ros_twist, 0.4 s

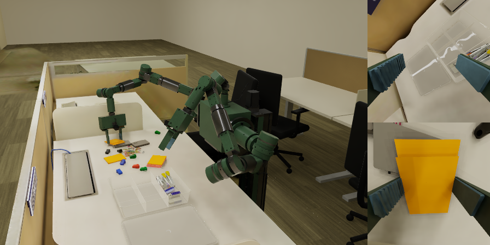R 611 -354 24, 0 21 -98, 95 30 6, 75. L 536 378 279, 57 2 -82, -51 -78 -38, 86. Base. Head -18 46. Camera 897 1465 791, -35 -87 -34, -93 37 0

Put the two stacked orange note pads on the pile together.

right_twist: {linear: {x: -0.015, y: 0.033, z: 0.073}, angular: {x: -0.03, y: 0.02, z: -0.14}}
right_gripper: {position: 0.065}
left_twist: {linear: {x: 0.000, y: 0.000, z: 0.000}, angular: {x: 0.00, y: 0.00, z: 0.00}}
left_gripper: {position: 0.086}
cmd_vel: {linear: {x: 0.000, y: 0.000}, angular: {z: 0.000}}
head: {pan: 0.00, tilt: 0.00}
